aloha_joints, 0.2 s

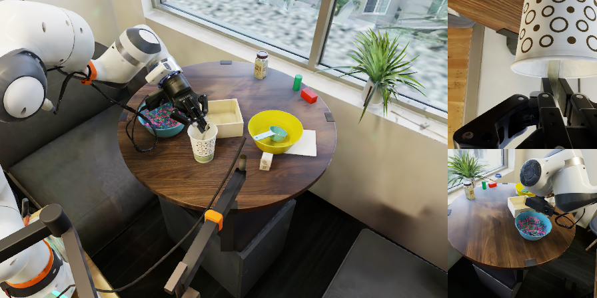R joints -8 10 27 -113 -58 89 128, 540 -65 132, -5 -86 -51, 100 -5 -1, 9. Camera 104 -579 755, 49 48 -73, 71 -70 1
[-0.147, 0.181, 0.463, -1.970, -1.008, 1.552, 2.235, 0.11]

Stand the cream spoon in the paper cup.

[-0.153, 0.178, 0.461, -1.992, -1.014, 1.591, 2.248, 0.03]
